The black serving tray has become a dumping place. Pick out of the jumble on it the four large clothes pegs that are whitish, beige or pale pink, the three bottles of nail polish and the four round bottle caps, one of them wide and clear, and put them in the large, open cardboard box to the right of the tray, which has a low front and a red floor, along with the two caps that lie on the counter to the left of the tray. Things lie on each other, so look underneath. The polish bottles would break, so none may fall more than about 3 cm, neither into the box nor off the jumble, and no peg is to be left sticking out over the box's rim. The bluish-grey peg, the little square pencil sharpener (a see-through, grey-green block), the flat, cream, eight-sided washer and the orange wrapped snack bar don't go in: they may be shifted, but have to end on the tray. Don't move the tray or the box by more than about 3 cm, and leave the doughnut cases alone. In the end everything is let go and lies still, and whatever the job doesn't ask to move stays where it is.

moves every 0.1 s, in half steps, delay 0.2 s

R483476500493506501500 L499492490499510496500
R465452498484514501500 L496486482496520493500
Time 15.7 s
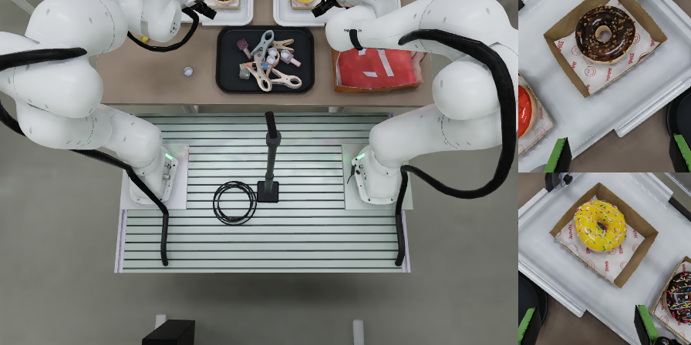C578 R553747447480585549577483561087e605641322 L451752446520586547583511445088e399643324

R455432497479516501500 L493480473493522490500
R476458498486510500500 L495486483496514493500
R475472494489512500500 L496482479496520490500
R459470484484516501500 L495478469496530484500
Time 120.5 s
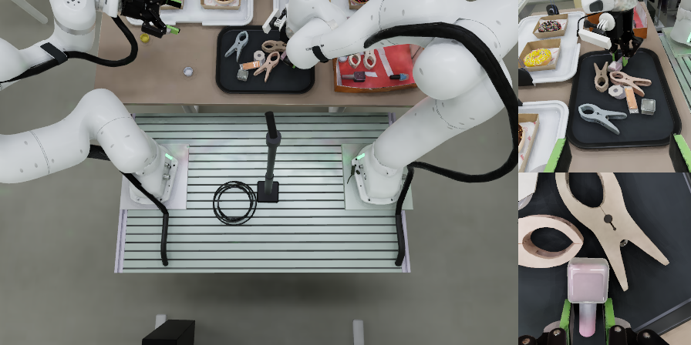C578 R530777409500600500556500583027e596642337 L443726414590544498498500400088e341673306

R500498500500500500482
R500500500500500500484
R500500500500500500484
R501482499500500500484
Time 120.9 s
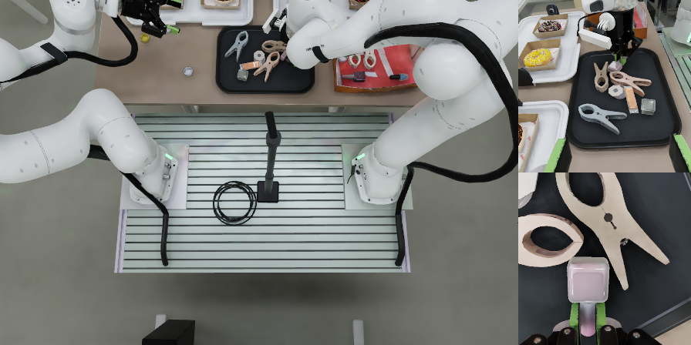C578 R531777409500600500556500583015e597642336 L443726414590544498498500400088e341673306

R503464497
R504426496
R504404496
R518392496
R535396496
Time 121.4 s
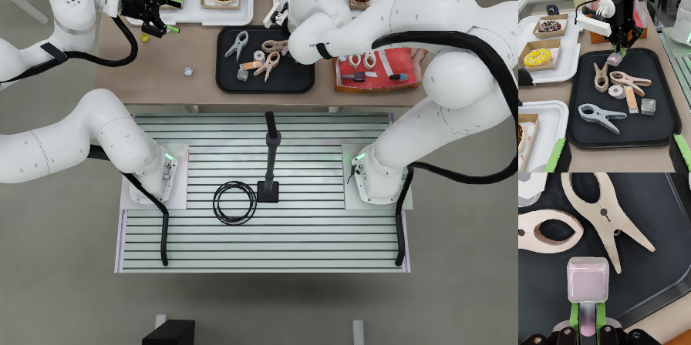C578 R531763408500600501556499583015e602641330 L443726414590544498498500400088e341673306

R540428500
R533454499
R513488499
R503498500
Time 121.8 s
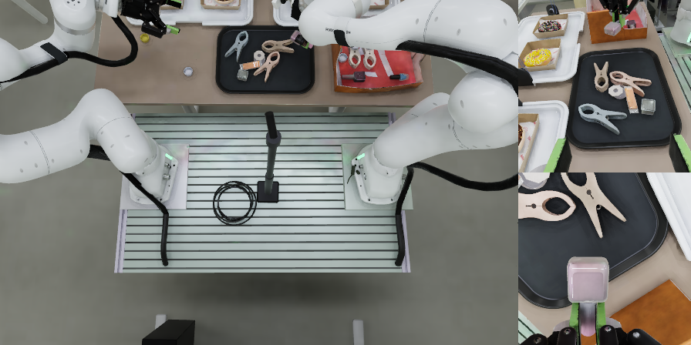C578 R538747408500600500556500583015e610641320 L443726414590544498498500400088e341673306

hold
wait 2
R527492493499492501490
R555484488496484501490
R575478483496482501490
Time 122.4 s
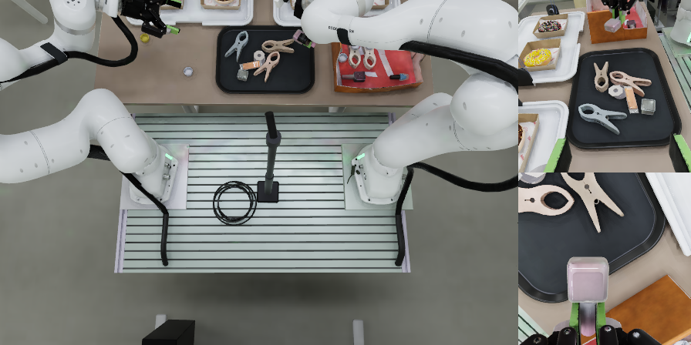C578 R540746408500600500554500584015e613642318 L443726414590544498498500400088e341673306

R571482481497482500490
R567490482496482499490
R570490482494482500490
R569490485496482501490
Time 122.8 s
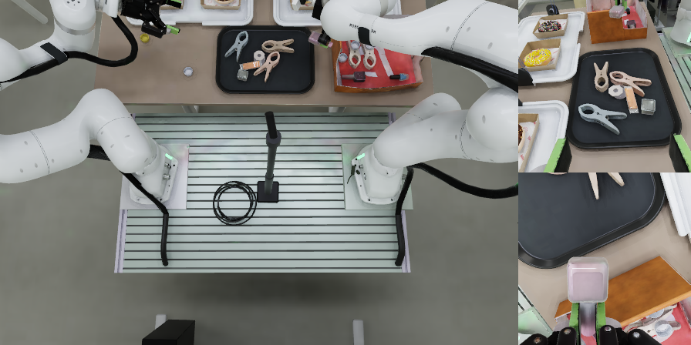C578 R555743404501600497542503591015e620644310 L443726414590544498498500400088e341673306

R571494484496482501490
R570498482496482501490
R571498484496482501490
R572498482496482501490
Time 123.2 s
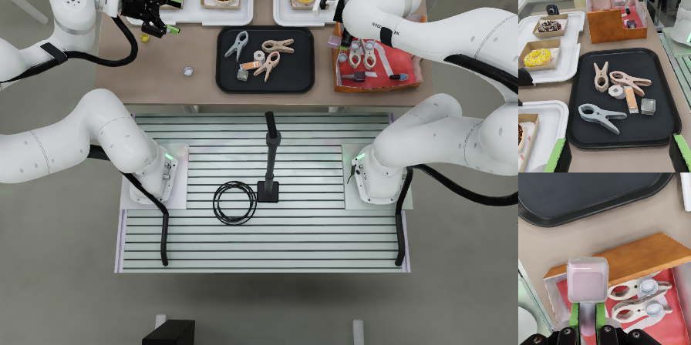C578 R569741401500600493529506595015e627647303 L443726414590544498498500400088e341673306

R571500481496482501490
R570502482496482501490
R570502482496482501490
R571502484496482501490
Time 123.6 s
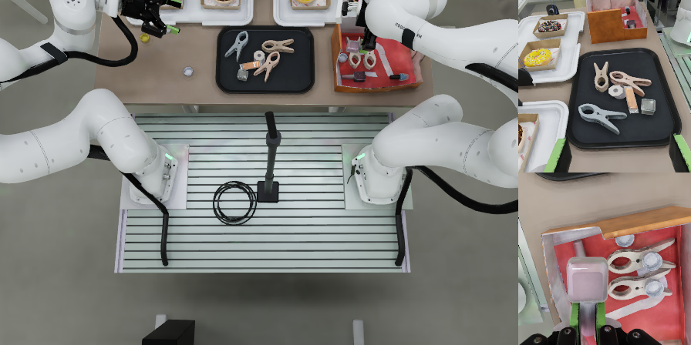C578 R584741398501600490516509598015e633652296 L443726414590544498498500400088e341673306

R567514485497484503490
R562528484497484503490
R558534485496484501490
R540546492499490501490
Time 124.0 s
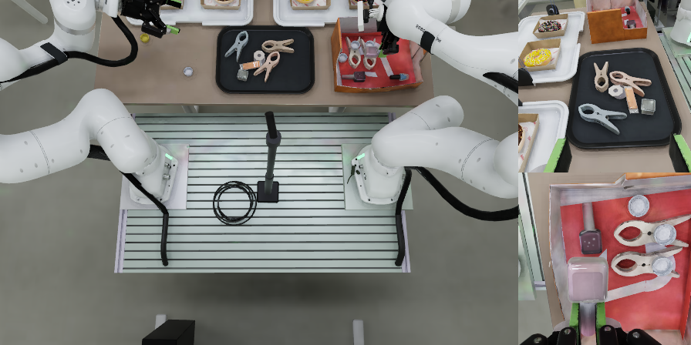C578 R598744395501599488503512599015e636655291 L443726414590544498498500400088e341673306

R521562496
R513574496499496501490
R510570499
R506556503
